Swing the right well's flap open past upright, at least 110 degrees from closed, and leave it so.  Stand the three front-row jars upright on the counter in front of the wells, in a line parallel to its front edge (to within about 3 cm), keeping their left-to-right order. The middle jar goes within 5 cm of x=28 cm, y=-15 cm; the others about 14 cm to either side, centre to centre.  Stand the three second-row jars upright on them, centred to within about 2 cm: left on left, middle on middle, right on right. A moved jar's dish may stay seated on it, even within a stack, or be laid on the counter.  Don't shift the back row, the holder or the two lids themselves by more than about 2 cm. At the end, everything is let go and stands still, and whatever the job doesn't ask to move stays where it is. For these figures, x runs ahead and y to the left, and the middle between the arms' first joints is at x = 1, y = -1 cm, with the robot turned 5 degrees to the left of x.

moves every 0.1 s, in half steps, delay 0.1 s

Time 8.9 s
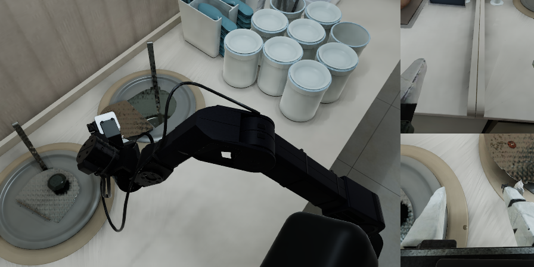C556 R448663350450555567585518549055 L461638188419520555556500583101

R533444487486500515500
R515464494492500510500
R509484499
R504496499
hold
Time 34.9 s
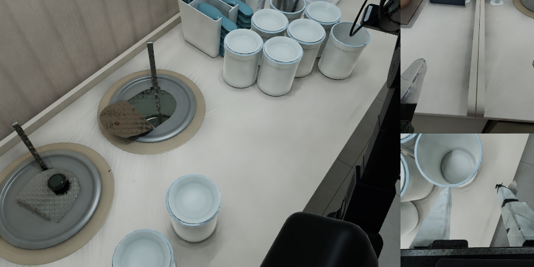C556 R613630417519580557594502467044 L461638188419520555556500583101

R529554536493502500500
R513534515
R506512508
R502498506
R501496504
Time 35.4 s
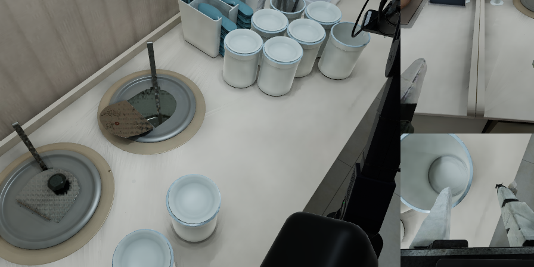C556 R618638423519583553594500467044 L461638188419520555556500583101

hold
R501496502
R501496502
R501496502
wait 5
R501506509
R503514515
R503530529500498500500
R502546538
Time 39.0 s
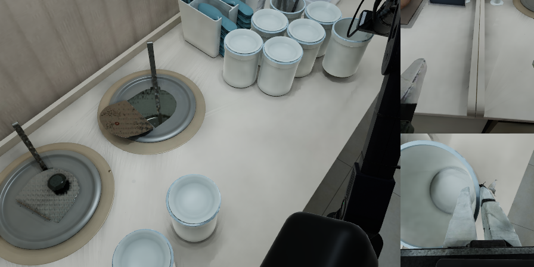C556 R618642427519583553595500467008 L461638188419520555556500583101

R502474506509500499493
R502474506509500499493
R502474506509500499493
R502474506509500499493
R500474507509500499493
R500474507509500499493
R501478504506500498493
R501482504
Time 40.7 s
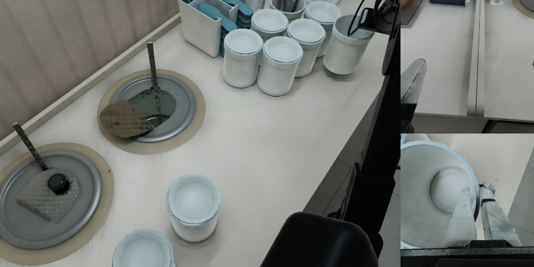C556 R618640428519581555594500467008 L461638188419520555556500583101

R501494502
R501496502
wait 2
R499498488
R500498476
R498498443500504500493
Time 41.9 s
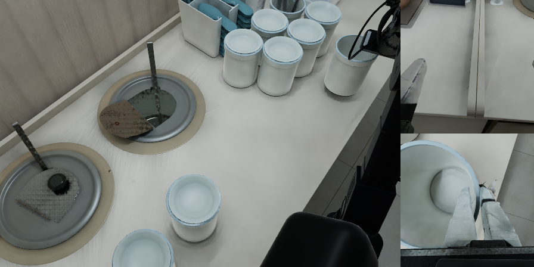C556 R615642406521582553593500463008 L461638188419520555556500583101

R391484407504480502493
R379486418504472502493
R372488425504464502493
R370492426504460502493
R367494426501454502493
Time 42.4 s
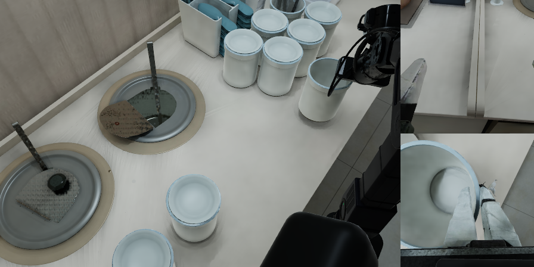C556 R591641385510582556598502479008 L461638188419520555556500583101

R368496423501448502493
R367498422499442503493
R367498422499438503493
R367500419498434501493
R366502417498430501493
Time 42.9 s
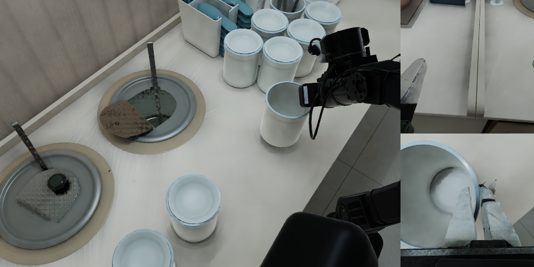C556 R562640368486582555598504519008 L461638188419520555556500583101

R367504414497426502493
R368506413494426502493
R387514422496436501493
R399518433496446501493
R436534456496466498493
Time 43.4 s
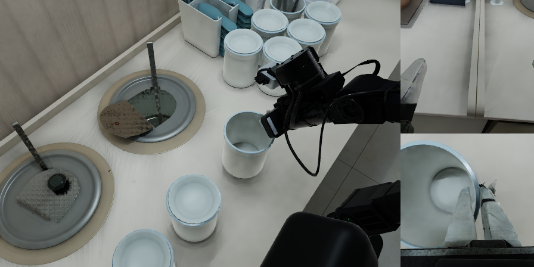C556 R536640352459582541576505565008 L461638188419520555556500583101

R466550472495480496493
R492554484494492495493
R500550490495496493493
R504540492495498493493
R506534491494498492493
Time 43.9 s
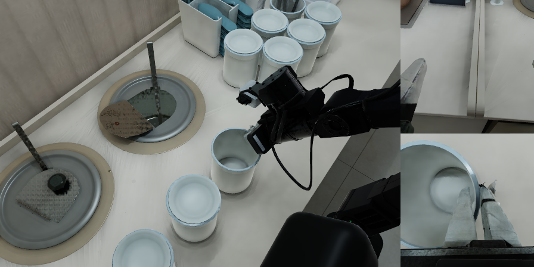C556 R530648348456582536569506573008 L461638188419520555556500583101

R504526492495498493493
R504524492494498492493
R504520492495498493538
R506520491494498492538
R508522490494498492528
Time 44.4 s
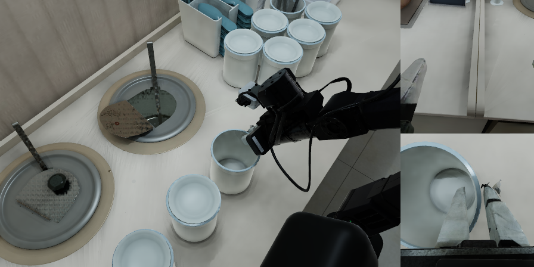C556 R529649348455582536568506573026 L461638188419520555556500583101

R508522490494498492509
R508522490494498492500
R508522490494498492500
R508522490494498492500
R509522492494498492500
R509520492494498492500
R509522492494498492500
R509522489493498490500
R510522490493500490500
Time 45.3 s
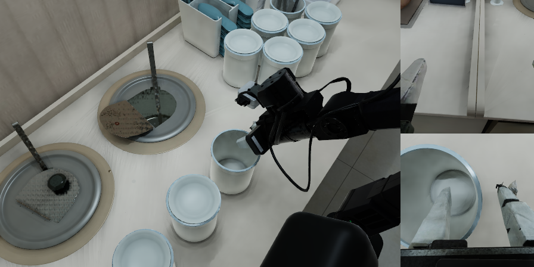C556 R529648348454581536568506573045 L461638188419520555556500583101

R509522489494498492500
R510522490494498492500
R509522492494498492500
R509520492494498492500
R508520490494498492500
R509522492494498492500
R510522490494498492500
R510522490494500492500
R510522490493500490500
R509522489493498490500
R510506490494498492500
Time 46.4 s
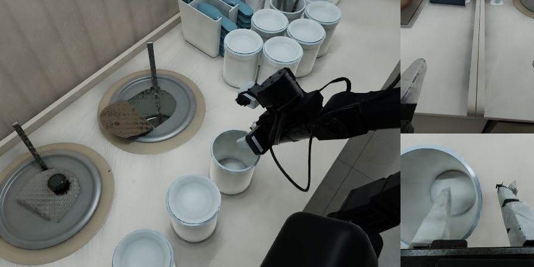C556 R529648348454581536568506573045 L461638188419520555556500583101

R512494489494498492500
R512458489495500493500
R512432489495500493500
R523434513492526506500
R538452535484554516500
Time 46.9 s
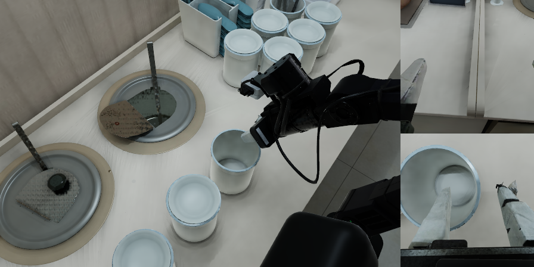C556 R531638348456583535571507570045 L461638188419520555556500583101

R554484550479574519500
R560504563479582522500
R562516566479582522500
R565520570478584525500
R566524569478584527500
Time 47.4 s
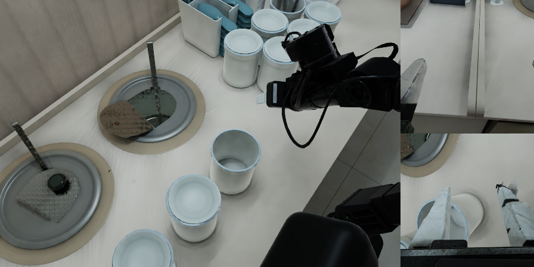C556 R540630361462577551592537513045 L461638188419520555556500583101

R569528569479584529500
R569528569478582532500
R569530569479580534500
R571530575482580537500
R569530576483578538500
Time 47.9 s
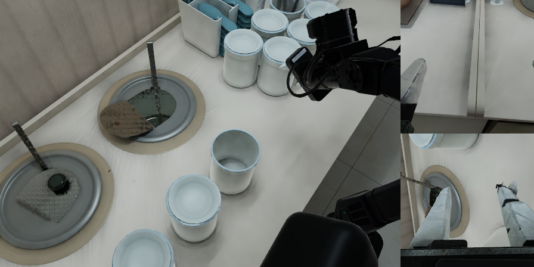C556 R554630378477573564559563450045 L461638188419520555556500583101

R560542578485564535500
R550554577486552529500
R532564553486530515500
R515566533487510502500
R505554511486502497500
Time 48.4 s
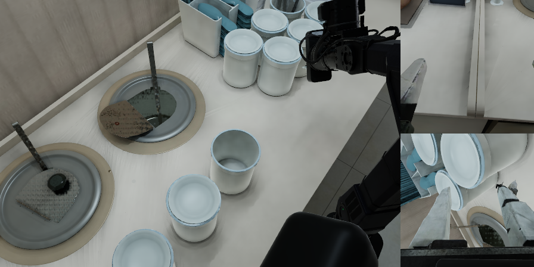C556 R563633396486569571514572433045 L461638188419520555556500583101

R503542498486502497500
R503534491489500498500
R503530491489500498500
R503530491489500498500
R503528491489500498500
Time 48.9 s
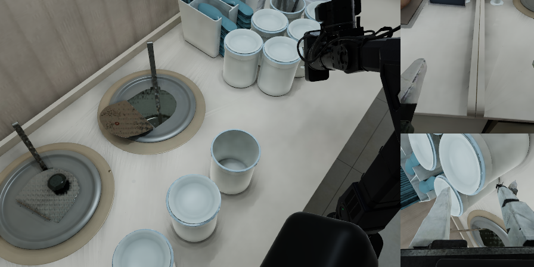C556 R564635398486570571513572432045 L461638188419520555556500583101

R503528491489500498500
R503528491489500498500
R503528491489500498500
R503528491489500498500
R501522494493500497500
R501518494494500499500
R501518494494500499500
R501518494493500497500
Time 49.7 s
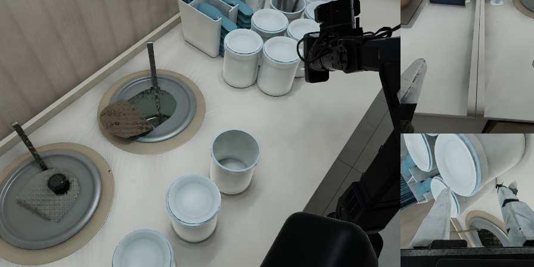C556 R564636397487571569513571430045 L461638188419520555556500583101

R500518493493500497500
R501518494494500499500
R500516493494500499500
R500518493493500500500
R500518493493498500500
R501516494494500499500
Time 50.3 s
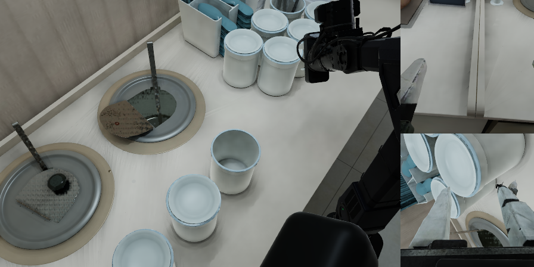C556 R564637397487571569513571431045 L461638188419520555556500583101

R501516494493500497500
R501516494493500497500
R494528499492500498500
R491542504492498498500
R483564514489498498500
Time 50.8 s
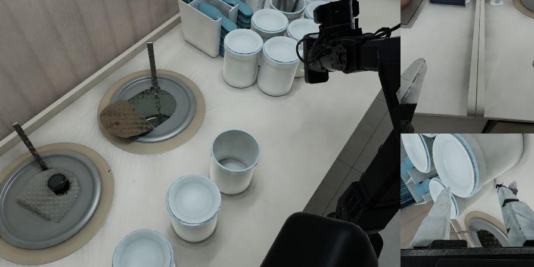C556 R564637398487571569513570430045 L461638188419520555556500583101

R479582522488498496500
R482580520486498497500
R487570513486498497500
R496548505491500497500
R497534499492500498500
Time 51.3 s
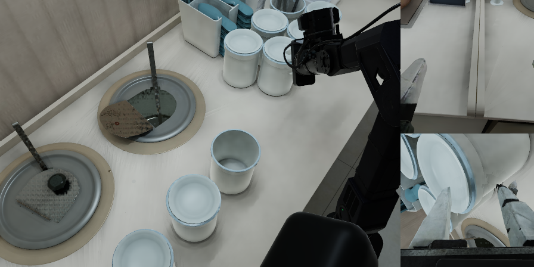C556 R560647404487573568514569429045 L461638188419520555556500583101

R498524494492500498460
R500520493493500497460
R500518493493498497470
R500520490492500498479
R500520490492500498479
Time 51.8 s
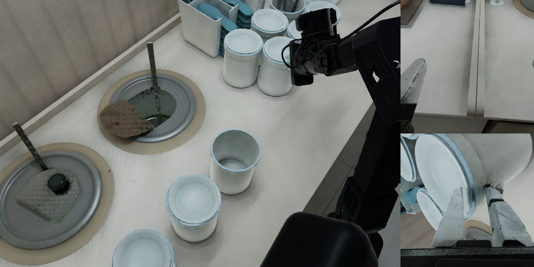C556 R560648405487572568514569429021 L461638188419520555556500583101

R500522490492500498480
R499510496496500498490
R498496501502498499490
R499480498503498501490
R499466496503500501490
R502448474
R506434459507500500490
R510420440510500500490
R513410426513502501490
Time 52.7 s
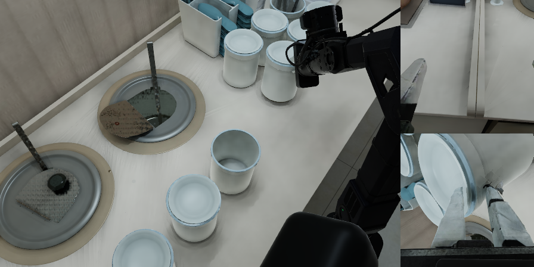C556 R561643397488576564514566426021 L461638188419520555556500583101

R511418427511502502490
R509424438513500501490
R507440461513500501490
R505452475511500502490
R500464493511500502490
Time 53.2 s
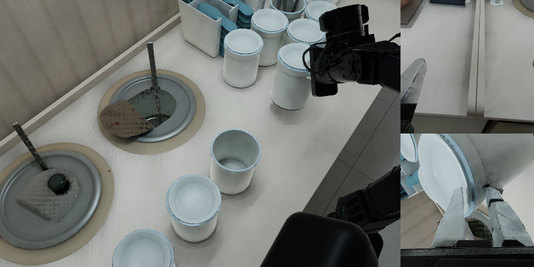C556 R564632382489575565513566426021 L461638188419520555556500583101

R498474504510500500490
R496480508508498502490
R496482508507498500490
R497482509507500500490
R496482508508500502490
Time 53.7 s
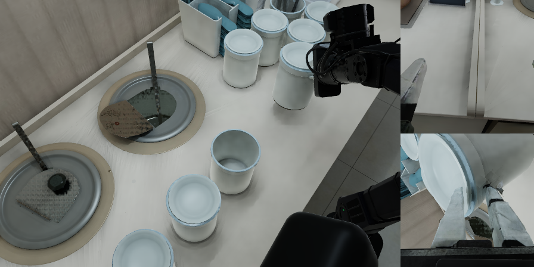C556 R565630381489574566512567427021 L461638188419520555556500583101

R497482509507498500490
R497482509507498500490
R497484509507498500490
R497484509507498500490
R497484509507498500490
R497484509508500502490
R497484509508500502490
R496484508507498500490
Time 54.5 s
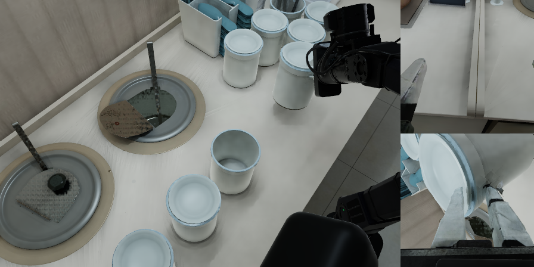C556 R565630381489574566512567427021 L461638188419520555556500583101

R496486508506498501490
R496486508506498501490
R497486509507500500490
R497486509507500500490
R487478502507494500490
R478470496507490500490
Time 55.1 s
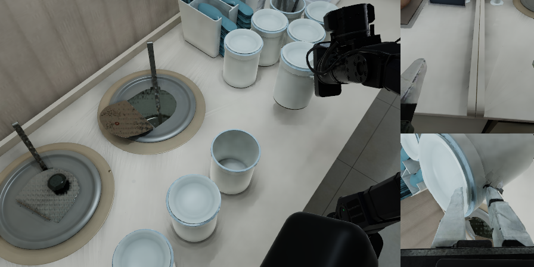C556 R565630381489574566512567427021 L461638188419520555556500583101

R456450482508482502490
R438434472509474503490
R415416457512464504490
R402406446512456504490
R392406433511446505490
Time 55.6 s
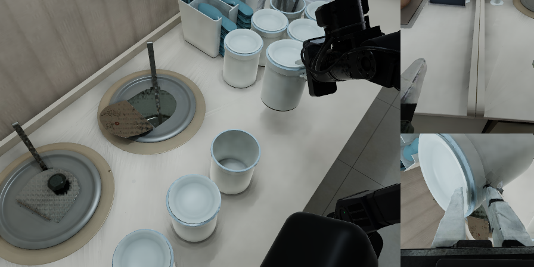C556 R554621373479575563524566429021 L461638188419520555556500583101

R389410426512442507490
R391424412509438506490
R394436401507434507490
R397454388506428508490
R402466381506426508490
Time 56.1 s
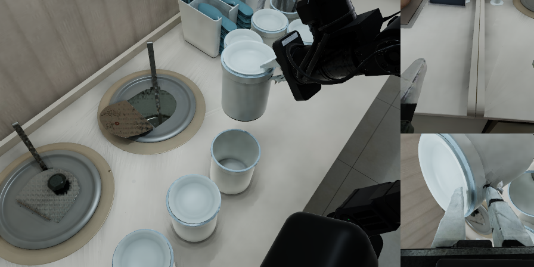C556 R532607354452573549551569449021 L461638188419520555556500583101

R409478371504426509490
R414484367504426509490
R415488364501428509490
R416492363500432507490
R416496363500436507490
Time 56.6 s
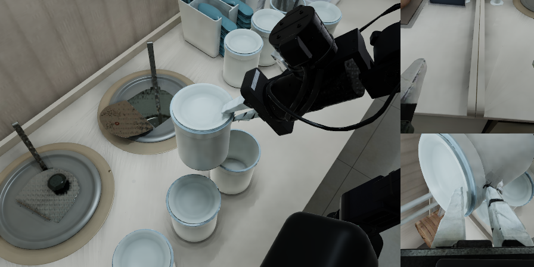C556 R514605326431571517569571483021 L461638188419520555556500583101

R415492364501440509490
R416492363498448508490
R419494364497454507490
R429496379499462506490
R437496393499468506490
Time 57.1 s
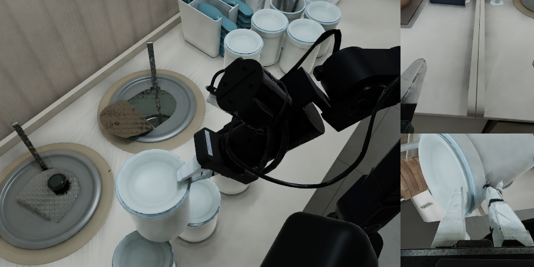C556 R497605298429569488568572511021 L461638188419520555556500583101

R453494423499478506490
R464490444499486506490
R479488469500492507490
R486486483498496508490
R490484492497498507490
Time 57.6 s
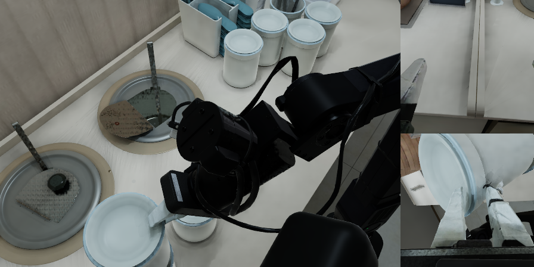C556 R490607285431569479566572520021 L461638188419520555556500583101

R494484495497498507490
R493484497499500506490
R493484497497500507490
R492484496498500508490
R492484496498500508490
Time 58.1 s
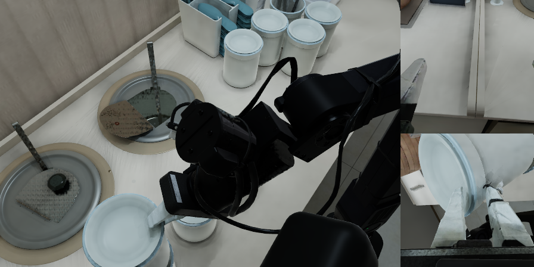C556 R490607285431569479566572520021 L461638188419520555556500583101

R494484495497498507490
R495482496497498507490
R495482496499500506490
R495482496497500507490
R492482496498498508490
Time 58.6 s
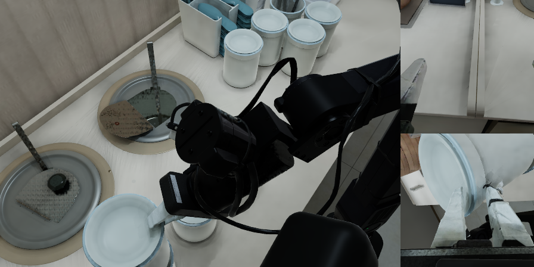C556 R490607285431570479567572520021 L461638188419520555556500583101

R492482496498498508490
R492484496498500508490
R493484497497500507490
R495484496497500507490
R495482496497500507490
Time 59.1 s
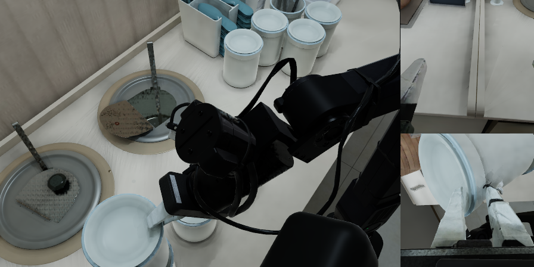C556 R490607285431569479566572520021 L461638188419520555556500583101

R493492497497500507490
R493502497500500507490
R496514498500500507490
R496518498497498507490
R499518498499498503490
R500518500502500499490
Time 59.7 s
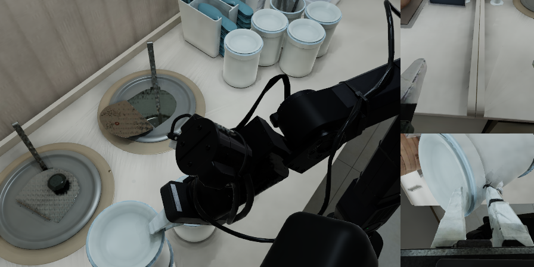C556 R490613284431569479566572520021 L461638188419520555556500583101

R503520501502500496490
R504528499503498493490
R504524499503498493490
R503522501503500493490
R504520499503500493525
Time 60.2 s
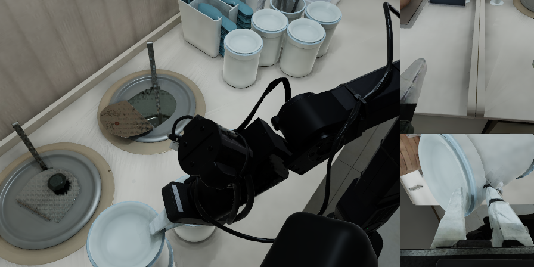C556 R490613284430569478566573520021 L461638188419520555556500583101

R504520499503498493525
R504520499504498495520
R504518499
R503518498
R503516498
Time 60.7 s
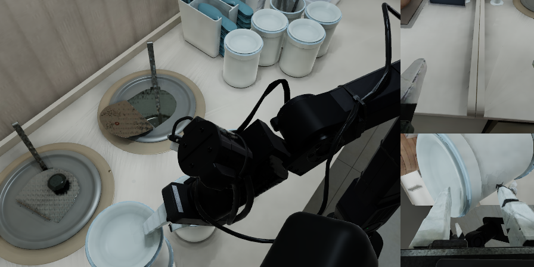C556 R490614285431569479566573520044 L461638188419520555556500583101

R503516498
R503516498501498494500
R503516498501498494500
R503516498503500493500
R503516498504500495500
R503516498
R505516497
R504516495501498494500
R504516495501498494500
R503516498501498494500
R503516498501498494500
R504516495502498496500
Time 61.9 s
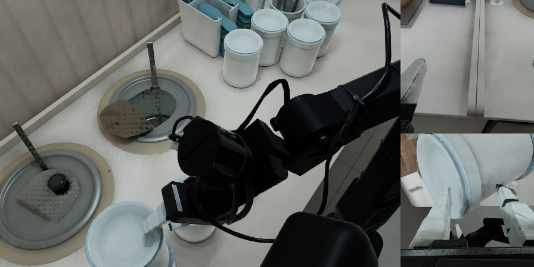C556 R489614285431569479566572520045 L461638188419520555556500583101

R503516498504498495500
R505516497503498493500
R503516498501498494500
R505516497501498494500
R503514498504498495500
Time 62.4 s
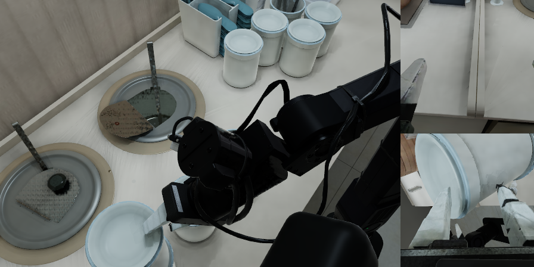C556 R490614285431569479566572520045 L461638188419520555556500583101

R509502499
R514492500
R529464507
R541442511
R559458547500512500500
R571486580499522498500
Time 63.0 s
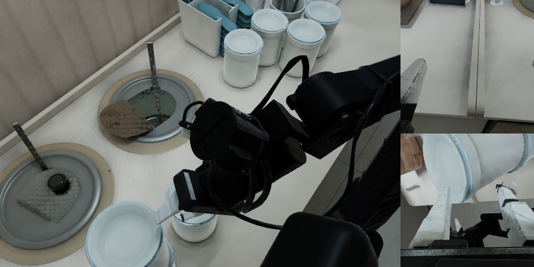C556 R495607287432570480567571520045 L461638188419520555556500583101

R585518607501534494500
R586528618502542496500
R586532623502548496500
R585530624501554497500
R585530624501564497500
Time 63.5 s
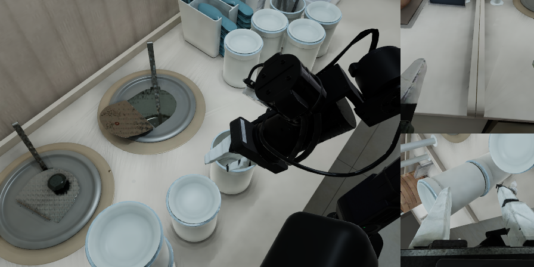C556 R512610311430572500572570500045 L461638188419520555556500583101

R586534626501570497500
R586534623501574497500
R588538626501578494500
R590538625500578493500
R592540624498580494500
